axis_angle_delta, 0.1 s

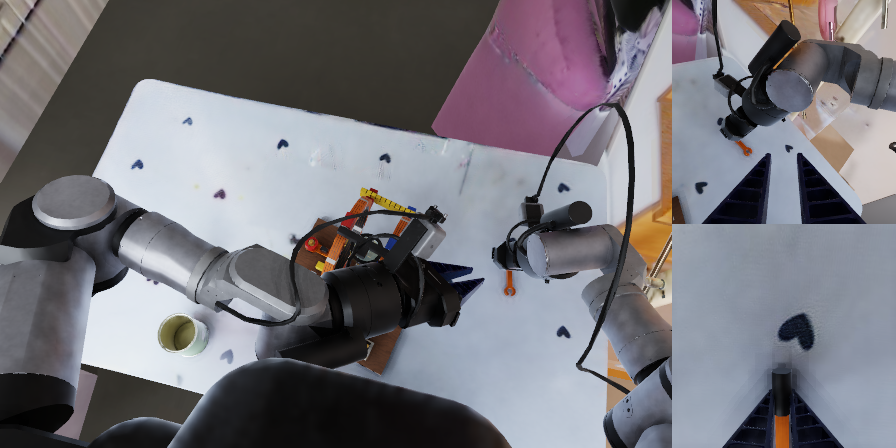R 488 -316 14, 29 4 -96, 15 -99 0, 13. L 339 -165 315, 50 -79 -35, -65 -61 46, 22. Camera 140 -12 915, 36 8 -93, 23 -97 0

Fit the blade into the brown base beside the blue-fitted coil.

right position: -0.1 0.1 2.9; rotation: 0.69 -0.72 -0.10 1.3; gripper: 0.0
left rotation: 0.88 -0.40 -0.24 0.1; gripper: 2.2
